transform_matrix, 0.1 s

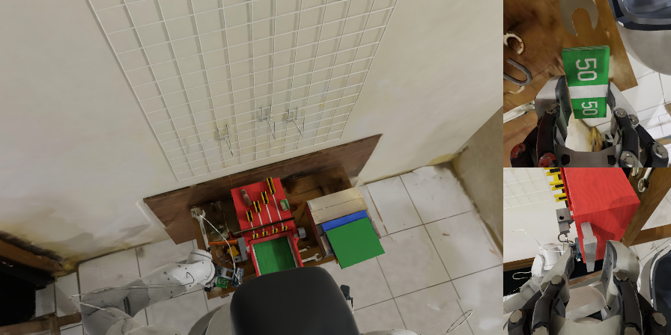R 186 -125 133, 75 62 -20, -22 -5 -97, 32. L 241 189 28, -3 -15 -99, -98 19 1, 44. Camera 54 43 1481, 41 1 -91, 0 -100 -1
right matrix: 0.617 -0.223 0.755 0.186 -0.780 -0.048 0.624 -0.125 -0.103 -0.974 -0.204 0.133; gripper: 0.032
left matrix: -0.182 -0.983 -0.035 0.241 -0.972 0.185 -0.147 0.189 0.151 0.007 -0.989 0.028; gripper: 0.044

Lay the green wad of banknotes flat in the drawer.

right matrix: 0.599 -0.215 0.771 0.183 -0.794 -0.034 0.607 -0.149 -0.104 -0.976 -0.191 0.132; gripper: 0.033
left matrix: -0.199 -0.979 -0.030 0.235 -0.966 0.202 -0.162 0.182 0.164 -0.003 -0.986 0.049; gripper: 0.000
